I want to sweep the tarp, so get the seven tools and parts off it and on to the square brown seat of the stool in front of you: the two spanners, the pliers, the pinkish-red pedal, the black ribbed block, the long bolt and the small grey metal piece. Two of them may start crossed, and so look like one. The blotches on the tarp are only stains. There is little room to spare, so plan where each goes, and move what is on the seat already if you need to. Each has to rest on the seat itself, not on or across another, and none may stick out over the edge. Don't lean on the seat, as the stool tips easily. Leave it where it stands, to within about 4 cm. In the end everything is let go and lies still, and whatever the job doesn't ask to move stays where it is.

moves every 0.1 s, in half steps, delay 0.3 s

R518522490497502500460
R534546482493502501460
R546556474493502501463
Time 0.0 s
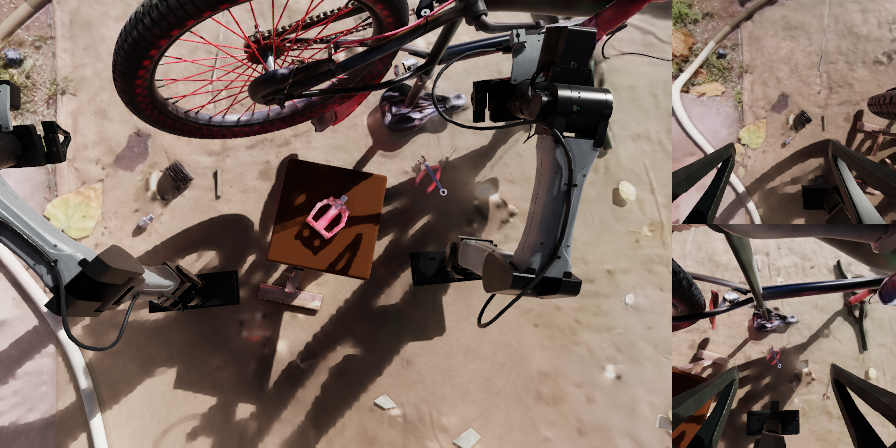C581 R571685334495586551599499511098 L368683313495587549600501508099

R542548473497500503481
R539546472498498504491
R538546474498496504500
R521528485500494503500
R521528485500494503500
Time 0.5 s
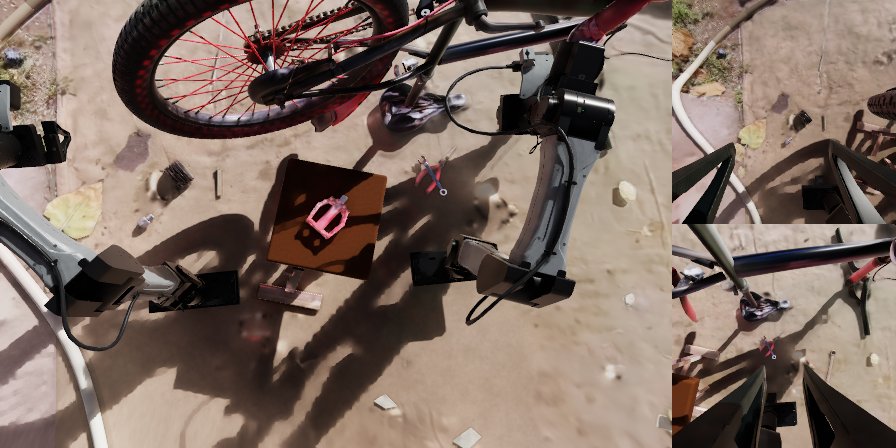C581 R580697330498591542600500505040 L368683313495587549600501508099

R528534484500496503500
R539550478497498503500
R524530488
R524532488498496501500
R531538487498498501500
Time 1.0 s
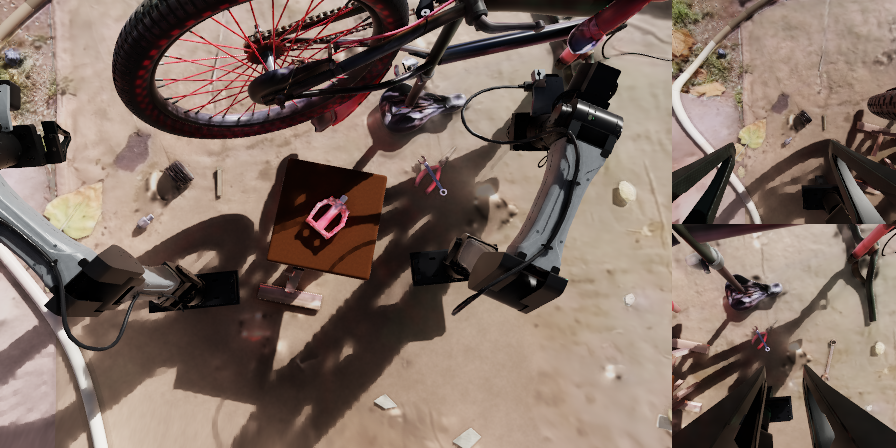C581 R588708324498594535600502502040 L368683313495587549600501508099

R540554479494500502500
R527540488
R528542490495496504500
R535548489496498501500
R543562483491500502500
